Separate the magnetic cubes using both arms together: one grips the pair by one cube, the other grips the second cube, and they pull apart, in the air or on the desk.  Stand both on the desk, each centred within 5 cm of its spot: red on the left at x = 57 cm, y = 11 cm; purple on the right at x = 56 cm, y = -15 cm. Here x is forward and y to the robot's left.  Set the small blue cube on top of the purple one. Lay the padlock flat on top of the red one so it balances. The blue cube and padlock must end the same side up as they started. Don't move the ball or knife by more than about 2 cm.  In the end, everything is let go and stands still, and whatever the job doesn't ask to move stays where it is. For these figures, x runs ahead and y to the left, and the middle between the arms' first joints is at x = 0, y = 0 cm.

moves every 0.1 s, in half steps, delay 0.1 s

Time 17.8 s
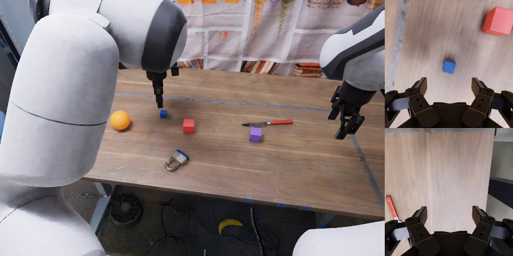C545 R601625376500600501486501401072e568506276 L466655445500600499514499401072e469533343

R499496482
R499496482
R499496482
R499496482
R499496482
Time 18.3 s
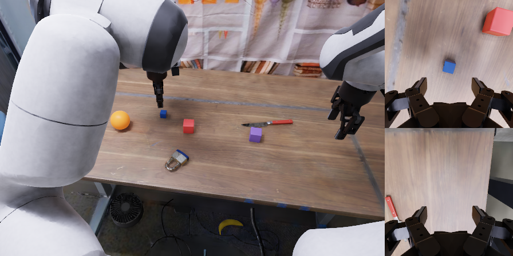C545 R601625376500600501486501401072e568506276 L466654446500600499515499401072e469533342

R497496484
R497496488
R496498495
hold
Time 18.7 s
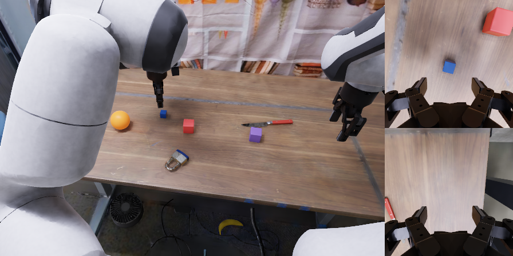C545 R602625374500600500484500401072e567506274 L467655446500600499515499401072e469533342

hold
R497502503
R497502503
R499502504
R499502504
L502510501502510499488
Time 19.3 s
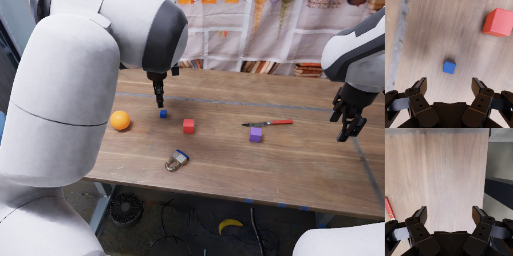C545 R601625373500600500484500401072e567506273 L467655446500600499515499401072e469534342

R499502504 L504520501502520499488
R499502504 L509534502502532499491
R499502504 L512548505502540499500
L511556507502538499500
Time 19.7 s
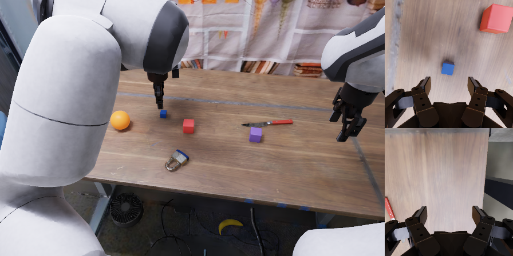C545 R601625373500600500485500401072e567506273 L467657445500600499506499400059e470535343

L507558508504532499500
L503552512504526499500
L501534512504518499500
L501526512503510497500
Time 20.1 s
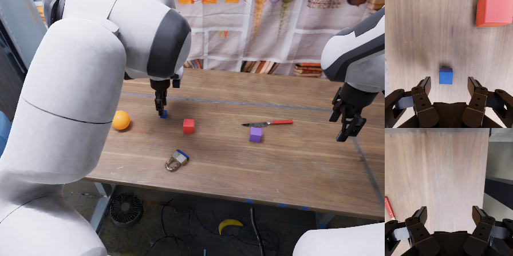C545 R601625373500600500485500401072e567506273 L469665444499600498492498400059e471538346

L502520514503506497500
L501520512505506496500
L501520512505506496500
L503518512505504496500
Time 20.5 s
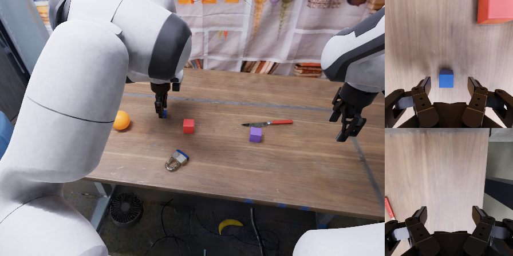C545 R601625373500600500485500401072e567506273 L468668445499600498490498401059e471540347

L503518510503504497500
L503518510503504497500
L503516512503504497500
L503510512505504496500
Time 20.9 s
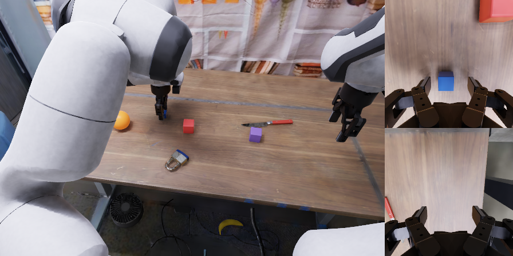C545 R601625373500600500485500401072e567506274 L468671444499600498489498401059e471541348

L503506512505504496500
L503502512505504496500
L503502510503504497500
L503500510503504497500
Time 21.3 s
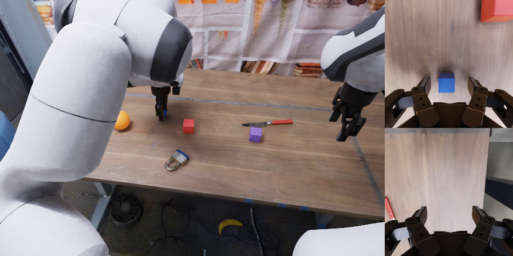C545 R601625374500600500485500401072e567506274 L468672445499600498489498401059e471542349

L503502510
L502502508
L502502508
L502502508
L502500508
L502500508
L502500508
L502500506
L502500506
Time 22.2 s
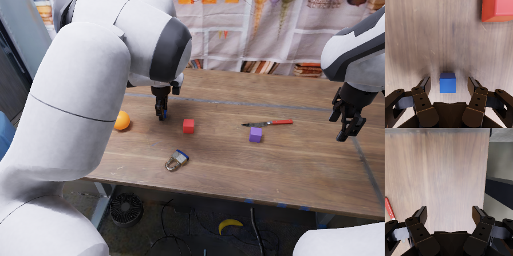C545 R601625374500600500485500401072e567506274 L469672445499600498489498401059e471542349

L502500506
L502500506
L502500506
L501500504
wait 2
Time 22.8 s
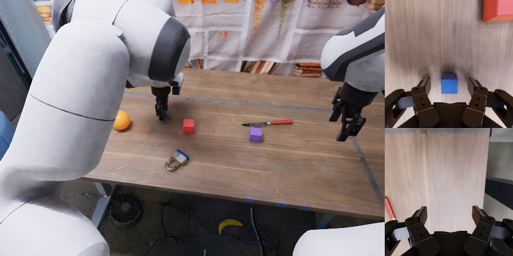C545 R601625374500600500485500401072e567506274 L469672446500600499488499401059e470542349

hold
hold
hold
L499496498500500500460
L499496498500500500460
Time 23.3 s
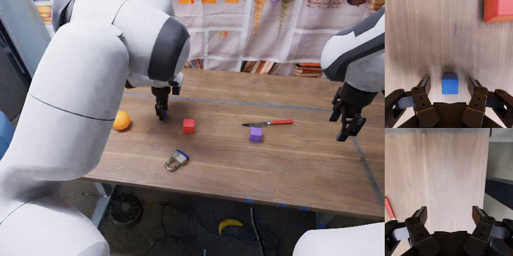C545 R601625374500600500485500401072e567506274 L469672446500600500487500401058e470542350

L499496498500500500460
L499496498500500500460
L499496498500500500461
L499496498500500500470
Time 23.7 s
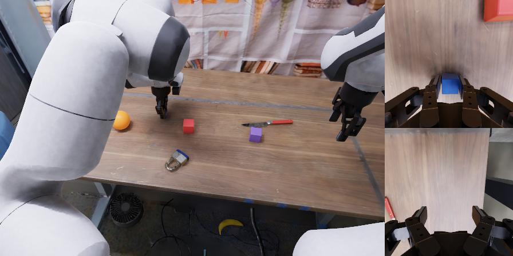C545 R601625374500600500485500401072e567506274 L469672446500600500487500401027e470542350

L499482498500500500477
L499468498500500500477
L499440496500500500477
L498416492
